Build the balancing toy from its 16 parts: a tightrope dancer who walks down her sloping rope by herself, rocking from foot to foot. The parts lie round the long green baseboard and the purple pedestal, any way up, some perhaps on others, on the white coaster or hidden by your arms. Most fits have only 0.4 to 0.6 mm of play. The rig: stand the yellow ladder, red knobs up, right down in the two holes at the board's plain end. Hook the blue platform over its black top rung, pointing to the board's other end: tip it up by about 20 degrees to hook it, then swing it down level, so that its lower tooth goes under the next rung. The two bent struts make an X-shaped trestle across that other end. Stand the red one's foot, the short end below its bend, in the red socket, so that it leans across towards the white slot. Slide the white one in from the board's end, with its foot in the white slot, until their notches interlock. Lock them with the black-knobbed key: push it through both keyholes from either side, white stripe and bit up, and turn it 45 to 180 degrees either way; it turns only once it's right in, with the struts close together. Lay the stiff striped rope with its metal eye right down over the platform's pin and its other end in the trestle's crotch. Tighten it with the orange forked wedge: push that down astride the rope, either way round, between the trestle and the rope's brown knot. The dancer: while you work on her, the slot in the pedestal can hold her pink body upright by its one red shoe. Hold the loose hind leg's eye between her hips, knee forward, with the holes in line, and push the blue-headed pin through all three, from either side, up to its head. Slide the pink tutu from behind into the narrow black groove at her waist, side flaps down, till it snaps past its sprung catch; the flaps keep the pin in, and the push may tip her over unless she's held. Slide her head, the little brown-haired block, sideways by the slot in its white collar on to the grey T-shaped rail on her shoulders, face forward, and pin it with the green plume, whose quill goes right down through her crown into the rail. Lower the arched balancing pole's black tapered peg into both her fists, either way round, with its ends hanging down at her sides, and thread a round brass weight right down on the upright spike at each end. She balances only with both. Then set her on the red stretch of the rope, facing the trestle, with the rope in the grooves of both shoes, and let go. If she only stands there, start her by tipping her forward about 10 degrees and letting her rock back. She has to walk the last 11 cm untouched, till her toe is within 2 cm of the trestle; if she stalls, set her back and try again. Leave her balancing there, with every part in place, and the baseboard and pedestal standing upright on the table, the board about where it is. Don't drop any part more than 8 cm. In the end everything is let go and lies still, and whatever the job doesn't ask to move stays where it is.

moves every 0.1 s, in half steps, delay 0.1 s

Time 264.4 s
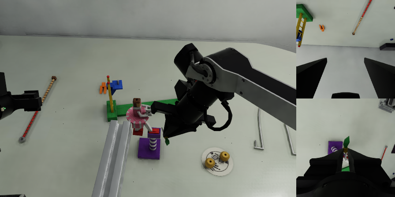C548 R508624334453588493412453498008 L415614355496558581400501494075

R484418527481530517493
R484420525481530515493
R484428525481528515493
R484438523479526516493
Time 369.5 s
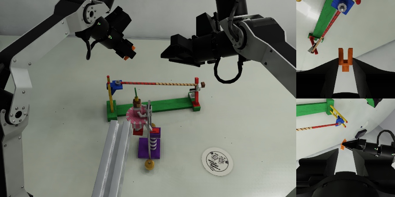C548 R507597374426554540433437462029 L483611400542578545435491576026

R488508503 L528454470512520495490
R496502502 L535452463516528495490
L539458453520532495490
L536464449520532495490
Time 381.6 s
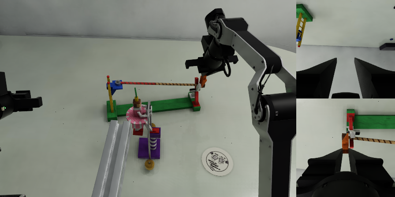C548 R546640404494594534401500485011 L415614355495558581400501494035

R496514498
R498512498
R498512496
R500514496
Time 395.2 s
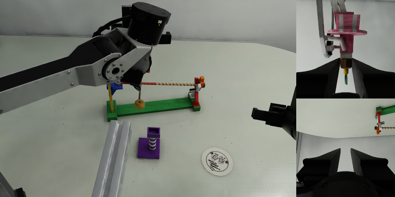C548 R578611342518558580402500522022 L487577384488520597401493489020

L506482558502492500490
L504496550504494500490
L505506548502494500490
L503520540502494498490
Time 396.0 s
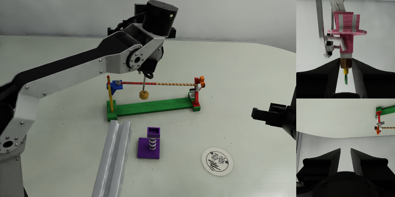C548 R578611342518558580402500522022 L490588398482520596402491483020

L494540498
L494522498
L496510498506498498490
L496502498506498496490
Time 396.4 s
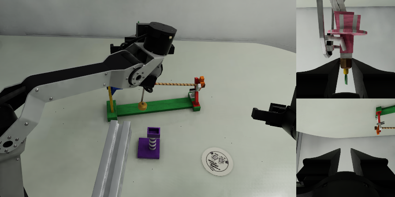C548 R578611342518558580402500522022 L490598398482520596402489484020

L496504498504498496490
L496504498
L496496498506500496490
L496494498506500496490
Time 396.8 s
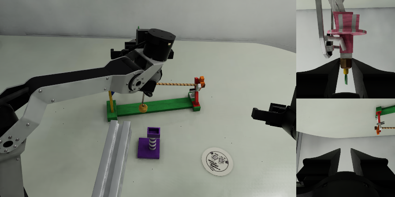C548 R578611342518558580402500522022 L489601398482520596402489484020

L498494498504498496490
L498494500504498494490
L498496500504498496490
L498494500504498496490
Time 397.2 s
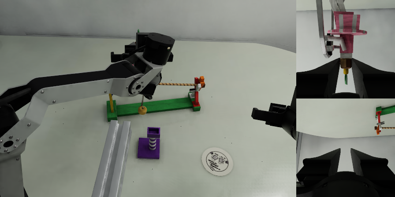C548 R578611342518558580402500522022 L489603398482520596402489484020

L498488500504500496490
L498482500506500496490
L498480500506498494490
L498480498506498494490
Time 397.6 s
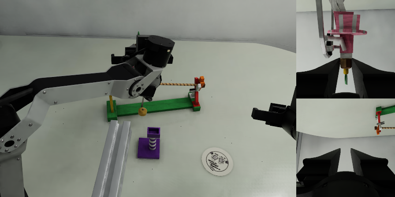C548 R578611342518558580402500522022 L489605398482520596402489484020

L496480498504498496490
L496482498504500496490
L498484500
L498490500
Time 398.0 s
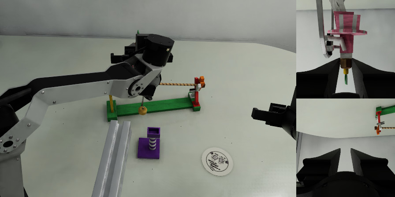C548 R578611342518558580402500522022 L489603398482519597402491484020

hold
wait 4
L502506500500500498490
L502508500
L502512500498500498490
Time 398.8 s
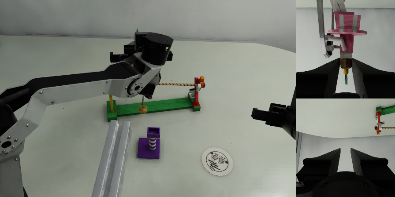C548 R578611342518558580402500522022 L489602398482518597402492483020

L502516500
L502518500
L502522500
L502522502
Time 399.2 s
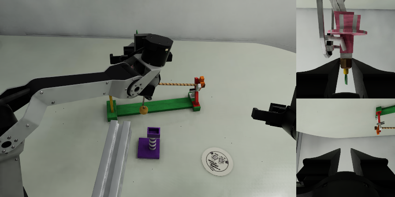C548 R578611342518558580402500522022 L489604398482519597402493483020

L504520502
L504520502
L504518500
L502516500
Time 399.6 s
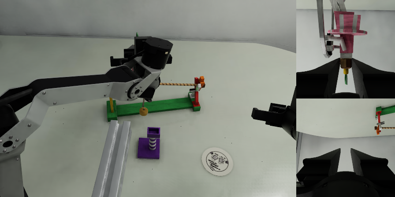C548 R578611342518558580402500522022 L489606398482519597402493483020

L504512500
L504508502
L504508502
L504508502
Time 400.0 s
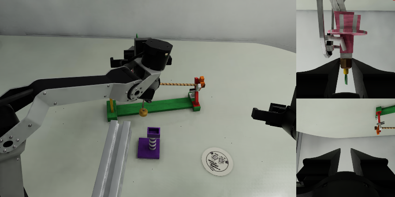C548 R578611342518558580402500522022 L489606398482519596402492483020

L502506500
L502504500
L502504500
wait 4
L500502500500500500514
L500500500500500500513
L500500500500500500510
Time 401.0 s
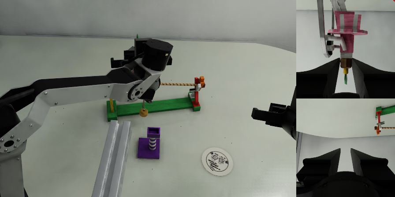C548 R578611342518558580402500522022 L489606398482519597402494483031

hold
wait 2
L501502490
L503502482
L500504474498500504512
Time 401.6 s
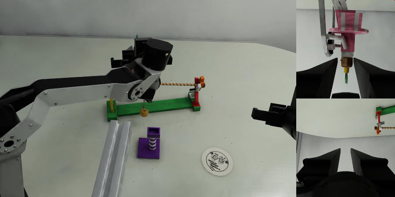C548 R578611342518558580402500522022 L489606397482519597402494483032

L498502468498502506512
L494506470500502504512
L492510473500500504507
L501512484
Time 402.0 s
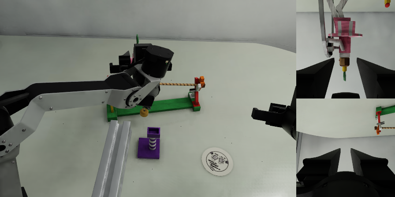C548 R578611342518558580402500522022 L488608393482519596402491483048

L512512493
L520508499
L524508500
L528508502
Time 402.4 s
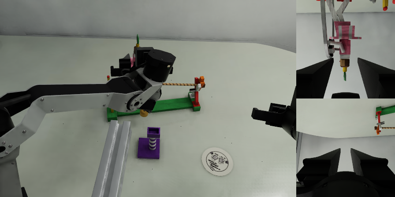C548 R578611342518558580402500522022 L490608392482518597402492483048

L528510502
L526510500
L522508500
L516492501
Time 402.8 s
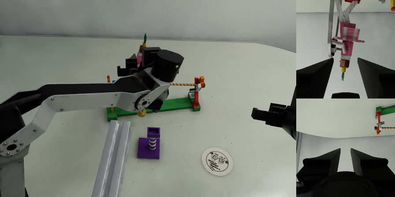C548 R578611342518558580402500522022 L494609392482518597402491483048

L512476499
L514452475
L520438450
L498456452498504498500
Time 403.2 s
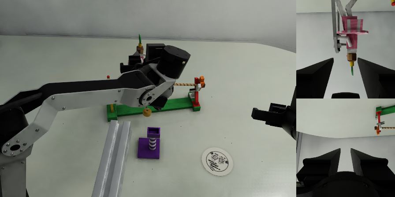C548 R578611342518558580402500522022 L496604389480520596402489482048

L473476466498506496500
L442496474494502496500
L426506475490502497500
L437500483492500499500
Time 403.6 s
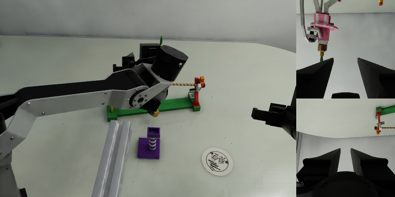C548 R578611342518558580402500522022 L489603383484524596402490485048

L434498481494500496500
L430504477492502495500
L420508472492502497500
L441498482
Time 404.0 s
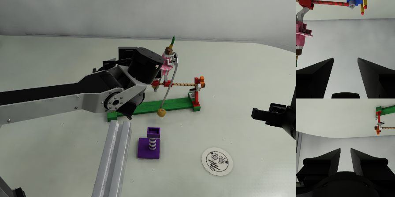C548 R578611342518558580402500522022 L478604379485530594401491487048

L441498482496500496500
L434506477492500495500
L420508472490500497500
L443500482494500496500
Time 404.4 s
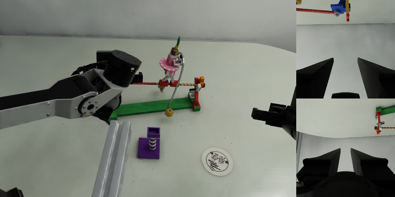C548 R578611342518558580402500522022 L467606375487535593401493489048

L441500482496498496500
L432506479492500497500
L420510474490500497500
L439502482
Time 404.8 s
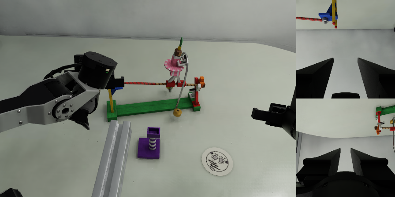C548 R578611342518558580402500522022 L456608371489541591401494490048

L438502480496498496500
L432508477492502497500
L418510472492500497500
L439502482496496496500
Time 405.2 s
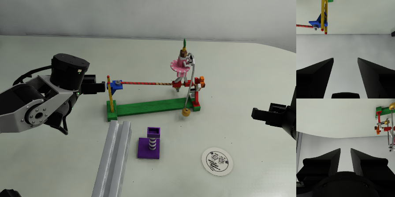C548 R578611342518558580402500522022 L446610367492546588400496493048

L436502481496496496500
L432508477492500497500
L420510472492496497500
L416508472494496496500
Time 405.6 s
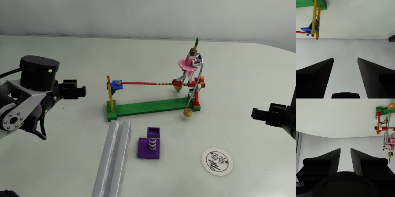C548 R578611342518558580402500522022 L435611363494551586400498494048

L420508472494496496500
L424506475494492496500
L449502486498492498500
L457502487498494500500
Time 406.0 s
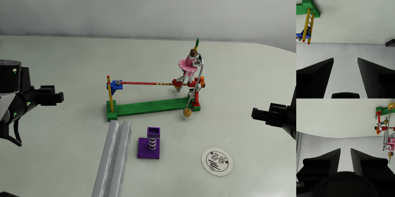C548 R578611342518558580402500522022 L424613359495555584400500494048

L465506485
L465506485498496498500
L469504488
L475504490
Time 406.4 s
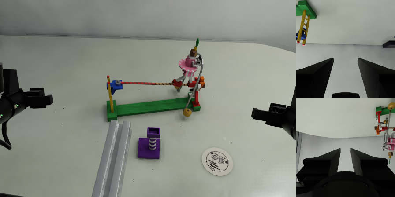C548 R578611342518558580402500522022 L419613357496556583400500495048

L479504491498498500500
L481504491
L479502491496498498500
L479502491
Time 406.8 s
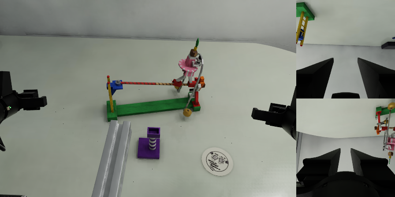C548 R578611342518558580402500522022 L417614356497557582400501495048

L483500493
L490498495
L496498496
hold
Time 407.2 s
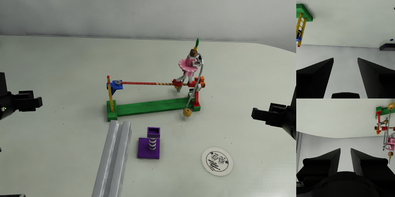C548 R578611342518558580402500522022 L415614355495558581400501493048

hold
hold
hold
hold
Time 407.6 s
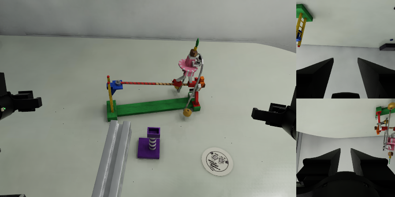C548 R578611342518558580402500522022 L415614355496558581400501494048

hold
hold
hold
hold
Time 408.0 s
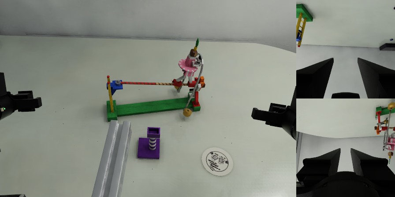C548 R578611342518558580402500522022 L415614355496558581400501494048

hold
hold
hold
hold
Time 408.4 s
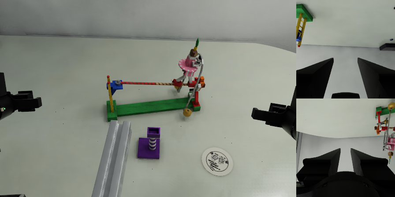C548 R578611342518558580402500522022 L415614355496558581400501494048

hold
hold
hold
hold
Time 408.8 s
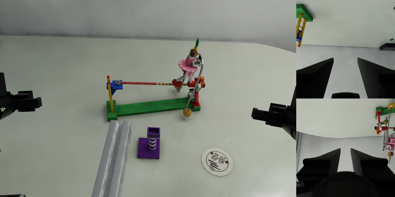C548 R578611342518558580402500522022 L415614355496558581400501494048

done
